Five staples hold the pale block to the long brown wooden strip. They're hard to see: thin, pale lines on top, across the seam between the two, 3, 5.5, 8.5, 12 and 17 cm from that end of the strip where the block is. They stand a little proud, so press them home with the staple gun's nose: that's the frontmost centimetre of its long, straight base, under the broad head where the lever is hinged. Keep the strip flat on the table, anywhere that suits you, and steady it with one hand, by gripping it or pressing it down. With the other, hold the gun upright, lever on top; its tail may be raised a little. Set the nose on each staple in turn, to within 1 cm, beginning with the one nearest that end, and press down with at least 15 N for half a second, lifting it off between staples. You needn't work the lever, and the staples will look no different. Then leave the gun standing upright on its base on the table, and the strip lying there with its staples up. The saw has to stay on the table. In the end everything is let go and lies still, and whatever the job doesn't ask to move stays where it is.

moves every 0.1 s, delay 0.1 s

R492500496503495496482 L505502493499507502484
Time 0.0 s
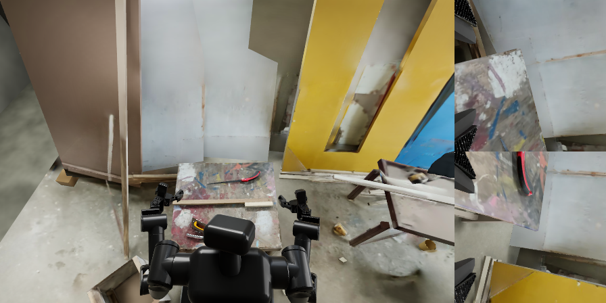C557 R595835394484557580598498521082e583795263 L425831402522556580595506470083e428795270

R483500492506490491482 L510505486498515503484
R478502488507488489484 L510508481497518504486
R477502488507487489491e523488477 L510509480497518504492
R478502488507487490500e527486480 L511509480497518505500
R478503487506487489500 L511509480496518505500e471485496
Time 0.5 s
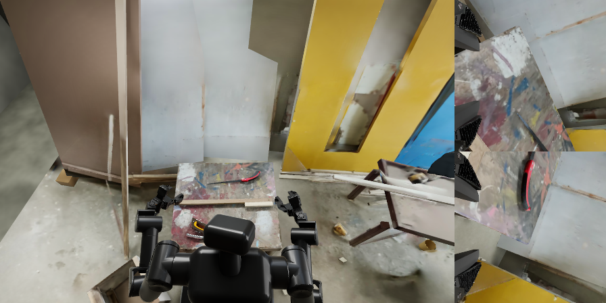C557 R587834392479551583591479536064e587792255 L430833395538560570584509446067e418790267

R477504486506488489500 L511508480496518504500
R478502487507488490500 L511508481497518504500
R478503488507487490500 L511509481497518504500
R479504488506487489500 L511509480497518504500
R478503488506488489500 L510508481497518504500
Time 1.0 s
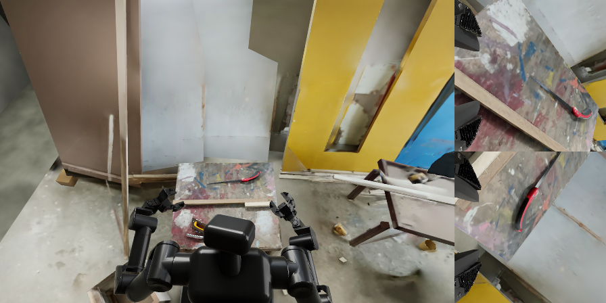C557 R576834387470546584575457551064e594787248 L436836385554566552561512422067e406784268

R478502488507488490500 L511508481497518505500
R478503487507487490500 L511507482497518505500
R479503487507488490500 L511506482498518504500
R479502488507488490500 L510507483498518504500
R478503488506488490500 L510507483497518504500
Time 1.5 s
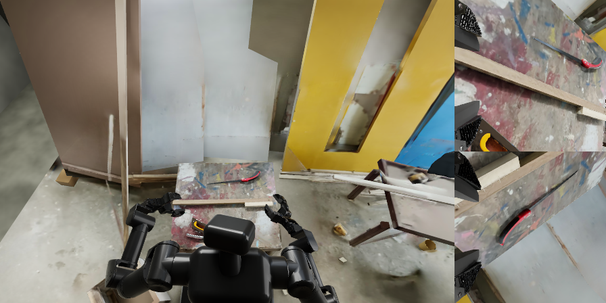C557 R566833382461542582552437557064e600784247 L441840375562572530533511406067e399778272

R479502488506488489500 L510506483497519505500
R478502488507487489500 L510506483498518505500
R478501488507487490500 L510506483498518504500
R478501489507488490500 L510506483498518504500
R478500490507488490500 L510506484498518504500
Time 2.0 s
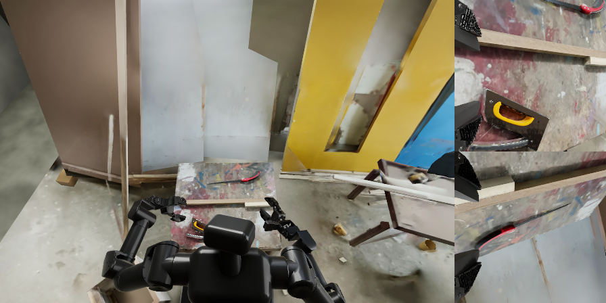C557 R555834377452542577526422558064e605781248 L446843365563578506500508400067e396775278

R477499490507487490500 L511506483498518504500
R486498494505492494500 L506503491498511503500
R488498495504493495500 L505502493499510503500
R487499494505492494500 L505503491499511503500
R486498494505492494500 L506504489499511502500
